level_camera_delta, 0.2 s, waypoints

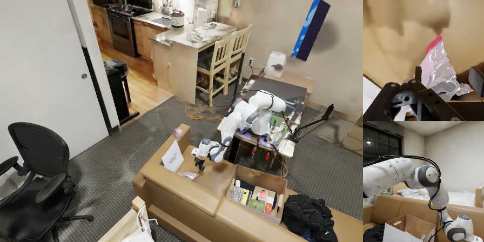R 144 1558 1119, -14 99 -4, 37 2 -93, 66. Camera 1680, 0 66 75, 100 0 0

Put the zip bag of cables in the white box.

R490517496498500501501
